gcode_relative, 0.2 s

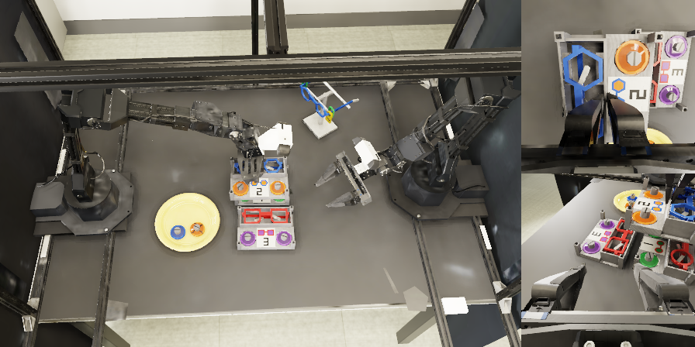R -47 -164 103, -30 90 -32, 95 32 0, 62. L 9 8 126, -3 -27 -96, -100 3 2, 3. Camera -628 38 1175, 52 -3 -86, -5 -100 0

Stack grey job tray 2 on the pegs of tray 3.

T1 G91 G1 X0.0 Y0.0 Z0.0 A0.0 B0.0 C0.0 S63.0
T2 G91 G1 X-27.6 Y-5.2 Z-2.7 A0.3 B0.2 C1.0 S0.0
